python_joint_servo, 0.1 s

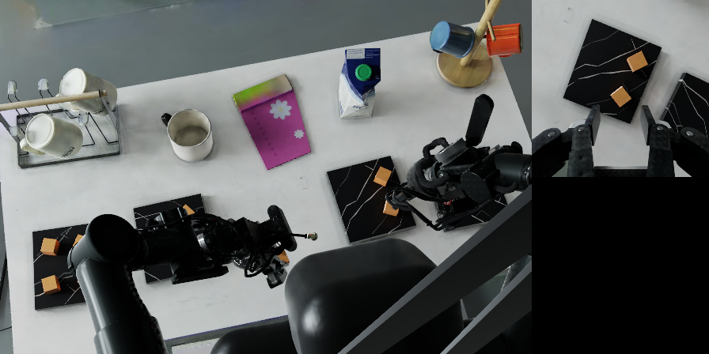R joints 104 -36 -50 95 127 -25 10, 373 -251 147, 23 12 -97, 45 -89 0, 47. L joints -79 8 23 -84 94 -27 -1, 296 13 72, 7 -40 -91, -98 -19 0, 29. Camera -71 105 1452, 37 -6 -93, -17 -98 0
right.servo_j([1.819, -0.628, -0.874, 1.652, 2.222, -0.429, 0.173])
right.gripper.move(0.047)
left.servo_j([-1.381, 0.136, 0.407, -1.470, 1.635, -0.476, -0.025])
left.gripper.move(0.029)

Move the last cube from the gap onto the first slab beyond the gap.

left.servo_j([-1.394, 0.239, 0.449, -1.481, 1.697, -0.428, -0.108])
left.gripper.move(0.014)
